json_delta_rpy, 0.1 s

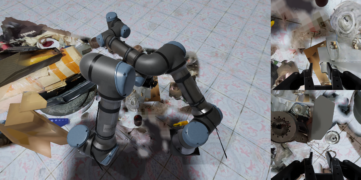R 725 150 352, 3 0 -100, -1 100 0, 39. L 448 -112 210, 0 -14 -99, 40 91 -13, 40. Camera -175 -6 1206, 51 1 -86, -1 -100 -2

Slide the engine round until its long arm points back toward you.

{"right": {"position": {"x": 0.0, "y": 0.0, "z": -0.4}, "rotation": {"roll": 0.0, "pitch": 0.1, "yaw": 0.0}, "grip": 0.91}, "left": {"position": {"x": 0.1, "y": -0.2, "z": -0.4}, "grip": 0.92}}
